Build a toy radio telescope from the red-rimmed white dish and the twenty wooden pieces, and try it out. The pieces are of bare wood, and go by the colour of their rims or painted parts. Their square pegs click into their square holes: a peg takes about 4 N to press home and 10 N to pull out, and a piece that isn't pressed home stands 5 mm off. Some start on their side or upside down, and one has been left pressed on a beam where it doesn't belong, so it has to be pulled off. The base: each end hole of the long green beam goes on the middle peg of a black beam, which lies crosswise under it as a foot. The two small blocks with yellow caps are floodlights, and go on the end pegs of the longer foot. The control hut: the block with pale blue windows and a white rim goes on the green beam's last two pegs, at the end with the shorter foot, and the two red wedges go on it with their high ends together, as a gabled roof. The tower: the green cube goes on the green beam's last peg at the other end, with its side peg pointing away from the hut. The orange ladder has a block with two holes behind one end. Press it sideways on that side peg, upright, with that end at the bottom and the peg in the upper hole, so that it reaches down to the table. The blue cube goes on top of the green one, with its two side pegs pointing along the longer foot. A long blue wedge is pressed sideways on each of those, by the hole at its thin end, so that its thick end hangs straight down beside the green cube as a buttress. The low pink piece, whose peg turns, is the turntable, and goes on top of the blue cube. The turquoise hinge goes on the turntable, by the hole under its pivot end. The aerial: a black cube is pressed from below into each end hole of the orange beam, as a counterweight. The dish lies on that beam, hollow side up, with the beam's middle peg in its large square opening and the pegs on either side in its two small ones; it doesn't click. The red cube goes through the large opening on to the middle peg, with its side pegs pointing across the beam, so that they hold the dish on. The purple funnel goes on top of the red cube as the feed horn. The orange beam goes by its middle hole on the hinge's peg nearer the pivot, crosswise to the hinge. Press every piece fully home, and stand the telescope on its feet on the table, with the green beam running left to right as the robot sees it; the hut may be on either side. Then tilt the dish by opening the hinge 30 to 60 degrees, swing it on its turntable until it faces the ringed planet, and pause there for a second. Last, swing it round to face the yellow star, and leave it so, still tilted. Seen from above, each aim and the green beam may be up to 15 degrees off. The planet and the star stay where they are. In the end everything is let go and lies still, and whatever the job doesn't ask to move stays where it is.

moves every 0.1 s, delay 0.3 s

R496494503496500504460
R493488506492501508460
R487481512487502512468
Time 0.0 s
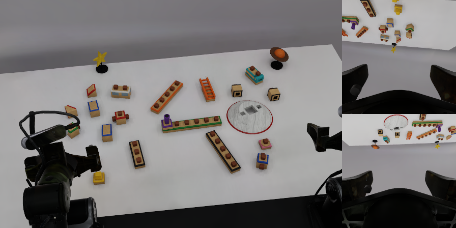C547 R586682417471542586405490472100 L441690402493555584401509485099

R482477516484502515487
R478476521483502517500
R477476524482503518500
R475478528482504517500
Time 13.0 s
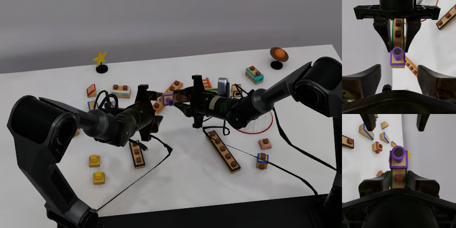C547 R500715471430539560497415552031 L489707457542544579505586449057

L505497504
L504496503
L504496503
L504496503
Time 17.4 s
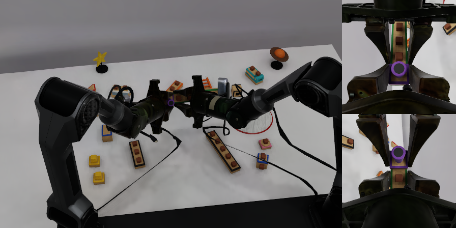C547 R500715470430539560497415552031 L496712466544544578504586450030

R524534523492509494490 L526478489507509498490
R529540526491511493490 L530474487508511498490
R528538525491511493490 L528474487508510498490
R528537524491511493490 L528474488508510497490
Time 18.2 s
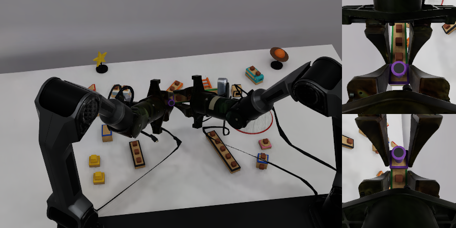C547 R500715471430539560497415552031 L496712467544544578503586449031

R511517512496504496490 L514486487504504498490
R509514510497504497490 L513488488503504498490
R507512509497503497490 L511490488503504498490
R507511509498503498490 L511491489502504498490
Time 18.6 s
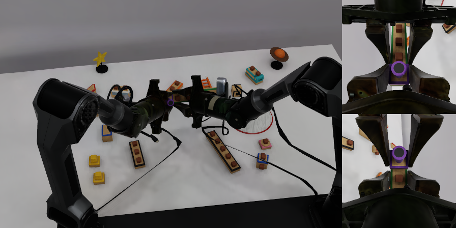C547 R499715470429538559497414551031 L495711466542545579504586449031

R506509509498503498490 L510491490502503499490
R504507508498502498490 L509492490502503499490
R503506507499502499490 L508494490501503499490
R503505507 L508495490501503499490
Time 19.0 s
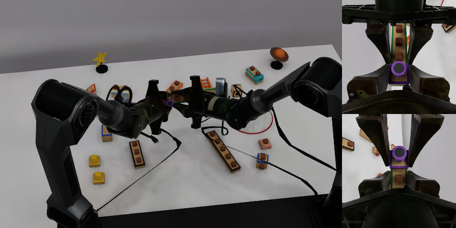C547 R498714470428538559496414551031 L495711465542545579505586449031

R503505508 L509495491501503499490
R504506508 L509495491501503499490
R504506508 L509495492501503499490
R504506508499502499490 L510495492501504499490
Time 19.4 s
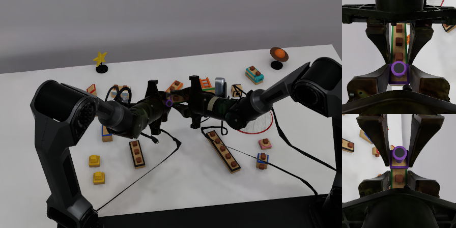C547 R498714469428537558496414551031 L494711465541545579505586449031

R504506509499502499490 L510495492501504499490
R505506509499503499490 L509496493501503498490
R505506510498503499490 L510496493501503499490
R506506510498503498490 L510496494501504499490
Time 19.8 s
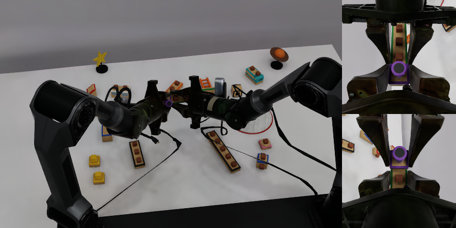C547 R497714469428537558496414550031 L494711464540545580505586449031

R506506510498503498490 L510496494501504499490
R506507510498503499490 L510496494501504499490
R506507510498503499490 L510497494501504499490
R506507510498504499490 L510497494501504499490
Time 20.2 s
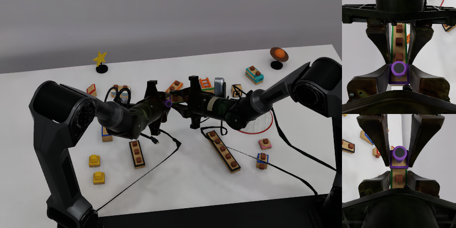C547 R497714469427537558496414550031 L494711464540545580506586449031

R506507511498504499490 L510496494501504499490
R506506510498503499490 L510496494501504499490
R506506510498503499490 L510496495501504500490
R506507510498503499490 L510496495501504500490
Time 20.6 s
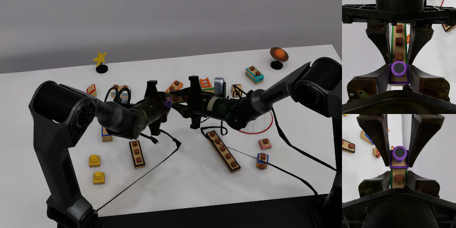C547 R497714469427537558495414550031 L494711464541545580506586449031

R507505507498504499490 L507502503501504500490
R508503504498504499490 L505507511501503499490
R515514512496507497490 L513499507503506499490
R520523518494509495490 L519490502506508499490
R517520517495507496490 L515488500505506499490
R523529522493509494490 L521482496507508499490
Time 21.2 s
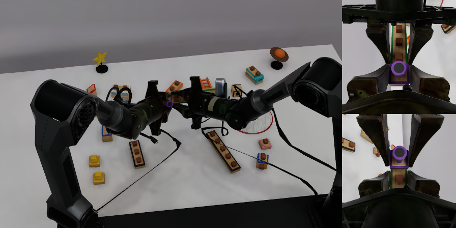C547 R499715470429539559496415552031 L496712465543545578504586448031

R530540530490512492490 L529475493509511498490
R530539529491512492490 L528476493509511498490
R532541530490513492490 L534472491512510498490
R534546531489513491490 L541467488514509497490
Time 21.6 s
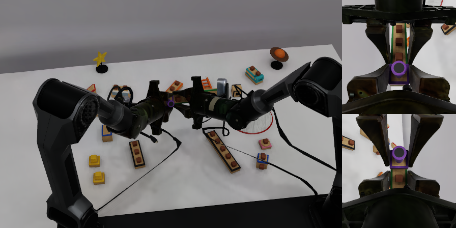C547 R499715470429539559497415552031 L496712465544545578504586449031

R534545530489513491490 L541467488510513499490
R534543530489513491490 L539468488505517500490
R519529512492507494490 L512478499505510496490
R505512502497502497490 L493495501503503492490
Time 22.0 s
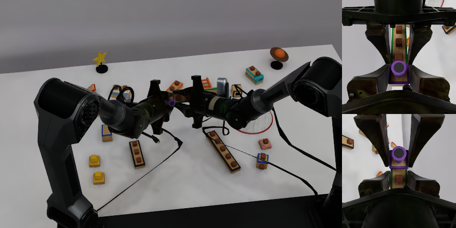C547 R504720476435543563498417555031 L504708462550541577500588453031

R501508501 L492504501504500497490
R501508501 L496508500505500505490
R501506501 L497508504501498505490
R500504500 L494506507497495501490
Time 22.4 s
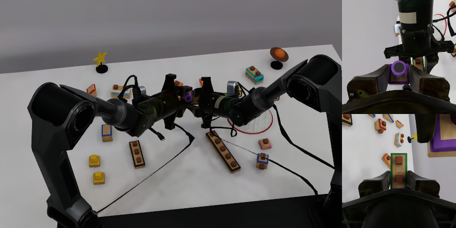C547 R509725479441549564499420560031 L508701461560532573499592460031

R492493494502497501490 L485512508493491499490
R486484490504494503490 L479516508492489499490
R483479488506493504490 L477517507492489500490
R487479492505495504490 L481516505493492501490
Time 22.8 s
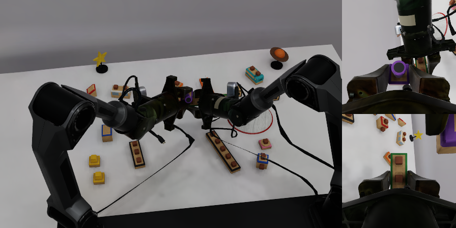C547 R508727479441550563497421561031 L508702461558533574497592461031

R488478493505495505490 L481516504494493502490
R489479493505496505490 L481514504495493502490
R488479493505496505490 L480514504495492501490
R490481494505496505490 L482513504495493501490
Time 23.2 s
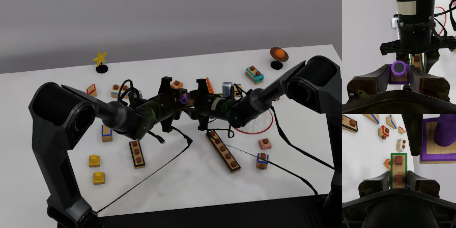C547 R504724475437548561495419558031 L505704461553537576501590456031

R491482494504496504490 L483512504495494501490
R492483495504497504490 L484511504496494501490
R493483495504497504490 L484511504496494501490
R492483495504497504490 L484511504496494501490
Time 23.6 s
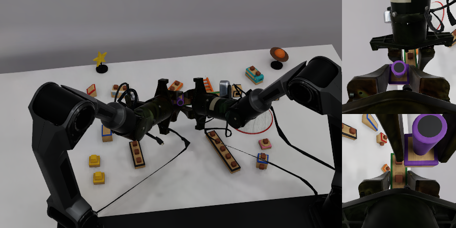C547 R502721474434544560495417556031 L502706461550540577502588453031

R493484496504497504490 L485510503496495501490
R495486497503498503490 L487509503497496501490
R496488499503498503490 L489508503497496501490
R497488499502499503490 L490507503498496501490
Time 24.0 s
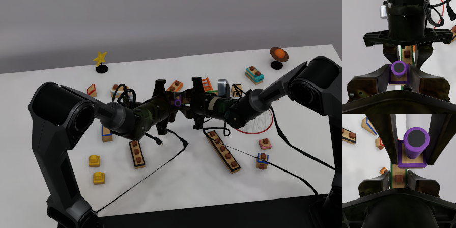C547 R500719473432543560495416554031 L500707462547541578503587452031

R498489499502499503490 L490507503498497501490
R498489500502499503490 L491507503498497501490
R498491500502499502490 L493506502498498501490
R499495500 L496505501
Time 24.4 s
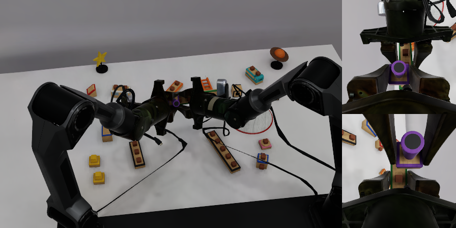C547 R500718472431542560495416554031 L499708462546542578504587451031

R500498500 L497505500
R500499500 L499504500
L500502500
hold
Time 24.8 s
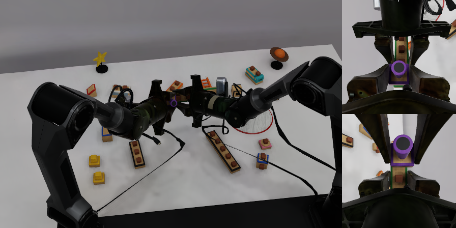C547 R499716472430540559496415552031 L498709463545543579504587450031

hold
hold
hold
R513502502502501496490 L503501497497499500490
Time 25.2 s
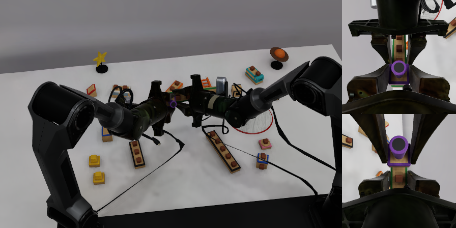C547 R499716472430539560496415552031 L497709462544544578504586450031

R526504505504502492490 L506501494494498500490
R538506505506502488490 L513509499490497499490
R547507506507503486490 L519512507488497498490
R550507505507503486490 L523517513487497498490
R537505504505503489490 L518514510490498498490
R536505504505503489490 L520516507490498498490
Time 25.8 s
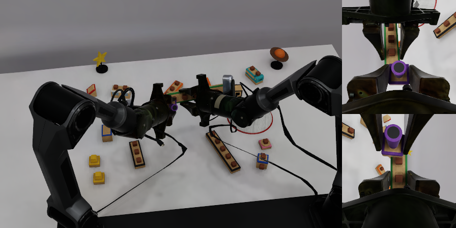C547 R508716473434542562488412547031 L499713462541552575506581441031

R539504504506503488490 L522518507488498497490
R547506503507503486490 L527522508486499497490
R538506503505503489490 L522516505490499497490
R538505503505503489490 L523516502489500497490
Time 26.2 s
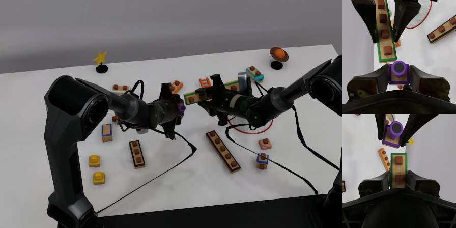C547 R519716473440545566478411540031 L505720466540561569509572431031

R540504503506503489490 L527517502488500496490
R547504504507503487490 L532520502486500495490
R536504503505503490490 L525515500490500496490
R536503502505502489490 L526515498489499495490
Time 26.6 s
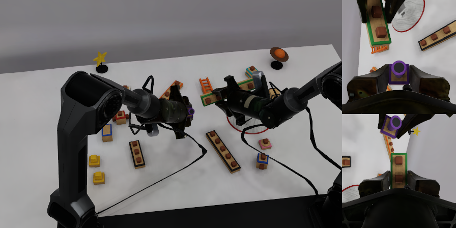C547 R532717474447547571468412535031 L512727467541569560511562422031

R539503502506502488490 L529516497488500494490
R546504502507502486490 L534518497486500493490
R535505501506501488490 L527513496489500495490
R535504501506501488490 L528513494489501494490
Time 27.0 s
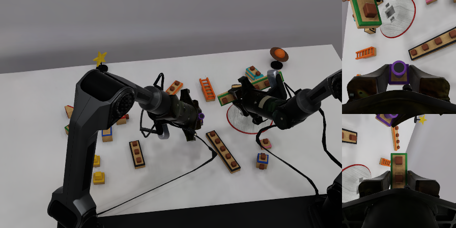C547 R544717475455548575460414531031 L519734468543574551513551415031

R538504501506501487490 L532513493489502494490
R545504501507502486490 L537516492487503493490
R534504500505501489490 L529511493490502494490
R530503500505501490490 L531510491489503493490
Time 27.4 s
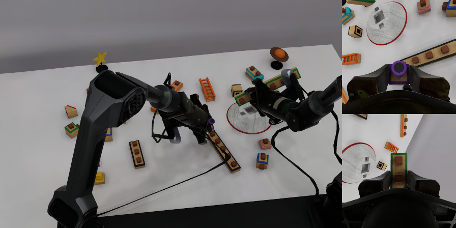C547 R556717476462548580450417526031 L527740467547578541516538409031

R530503500505501490490 L536511489487503492490
R532503500505501489490 L539512488487503491490
R522503499503500492490 L540512484486504491490
R511503499501500496490 L538510484487504491490
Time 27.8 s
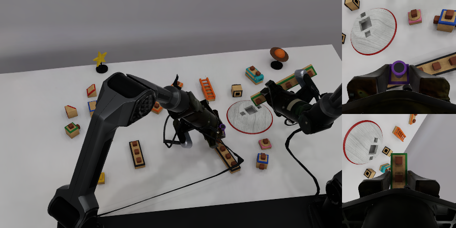C547 R567718477469546583442422522031 L537745465553579530517526405031

R504502498 L535507485488504491490
R502503498 L529504487491504492490
R502503498 L521505491494503494490
R503503498 L515506493496502496490
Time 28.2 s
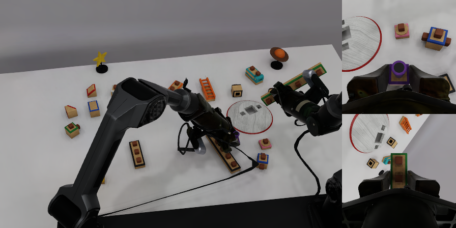C547 R572718477472545585438424520031 L547751461560578517515510402031

R502503498 L511507495497501497490
R502502499 L510505496498501497490
L510504496498501497490
L510502496499502497490
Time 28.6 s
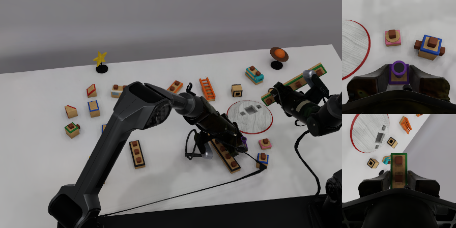C547 R572718477472546585437425520031 L551755459564576512514504401031

L510502496499502498490
L509502496498502498490
L508501496
L506501495
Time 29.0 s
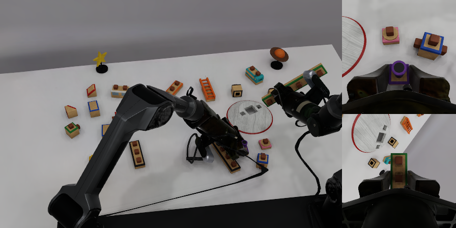C547 R572718477472546584437425520031 L552758459565576511513503401031

L505500495
L504500496
L504500496
L504501495
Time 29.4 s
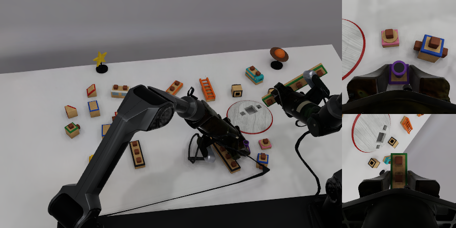C547 R572718477472546585437425520031 L554758459565575510513502401031

L503500496
L503500496
L502500496
L501500497
L501500498
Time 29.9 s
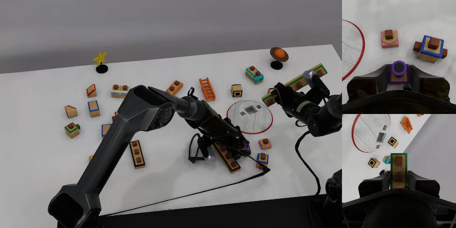C547 R572718477472546585437425520031 L554758459566575509512502401031

hold
hold
hold
hold
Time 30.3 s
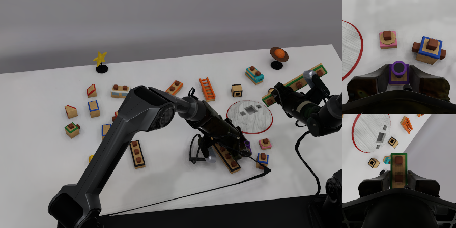C547 R572718477472546585437425520031 L555758458566575509512501401031

hold
L499500500501500500514
L499500500501500500514
L499501501501500500512
L498500502
L498499503
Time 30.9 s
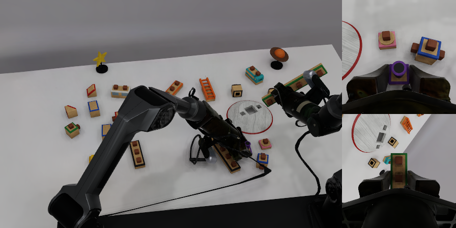C547 R572718477472546585437425520031 L555758458566575508512501401042

L498499503
L499498504
R492505509496501502490 L496492504
R484510519492502505490 L494485504
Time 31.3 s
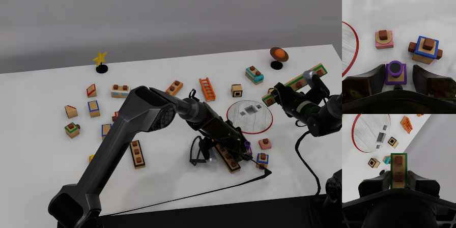C547 R572718477472546585437425520031 L555758457566575508511501401043

R476514526487504508490 L490477503
R470516528484506509490 L488471502
R473515523485506509490 L488472501501500500500
R470516519484506509490 L478476499505503502500
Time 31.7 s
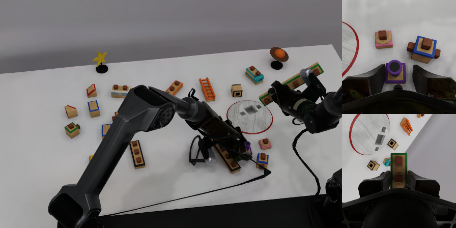C547 R569720481471549582440424524031 L554756457566575508511501401043

R467516517484506509490 L468479499509506503500
R467515515484505508490 L465483499510508504500
R465514512484506509490 L462484502513509504500
R462514509483506509490 L460485504515509504500
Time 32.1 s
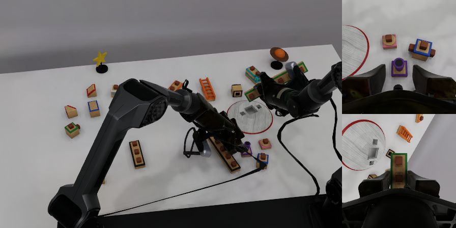C547 R559725489470559575448424539031 L547748456565575510509505401043

R462513507484505508490 L462487503515509504500
R460513503484505508490 L462487504515508504500
R459513500483505508490 L461486505515508504500
R459512498483505508490 L462486505514508504500
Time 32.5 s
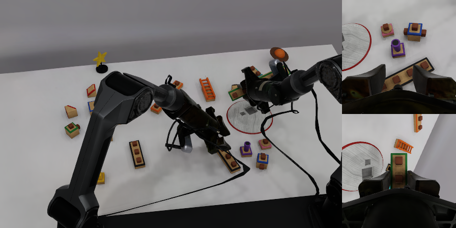C547 R547729493469568566456428553031 L535743455563577512497518402043

R458512495483505508490 L462487504514509505500
R457511492483504507490 L462487504515509505500
R457511490483503506490 L462487503515509505500
R456509487482503507490 L462487503515508505500
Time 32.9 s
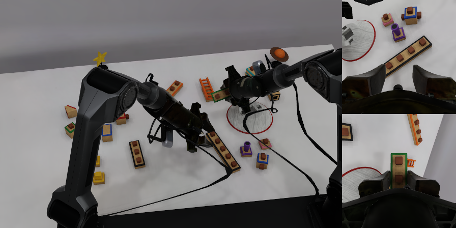C547 R535733493466575556465434567031 L522739456561577518487532406043

R455509484482503506490 L461488503515508504500
R454508481483502506490 L461488503515508504500
R468506484487502504490 L473491504510506503500
R469505482487502503490 L474491503510506503500
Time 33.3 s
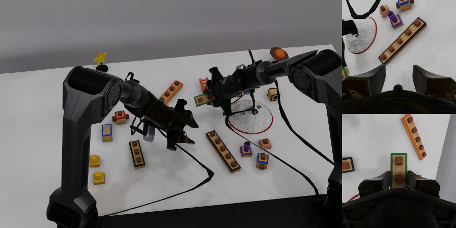C547 R521736491463581545471444578031 L510735455560577523476544414043

R466504479485502504490 L472490501510507504500
R460504476483502504490 L467488498513510504500
R469503479487501503490 L476490499509508503500
R469503476486501503490 L476490498510508503500
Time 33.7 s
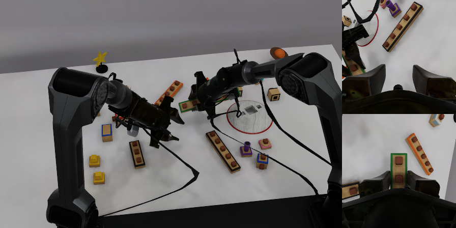C547 R511739487460585535474454585031 L500733456558576528469553421043

R467503473485501503490 L473490498510509503500
R462503470483502503490 L467489497512511504500
R472501475487501502490 L476491499509508502500
R472500471486500501490 L477491498510508503500
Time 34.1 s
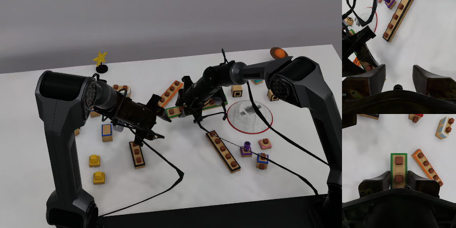C547 R500740481458588524476464590031 L490730456557575532461560430043

R470500467485500501490 L474490497511509503500
R466500464483501501490 L468488497512510504500
R475499471486501501490 L476490498509508503500
R475500467486500501490 L476490498509509503500
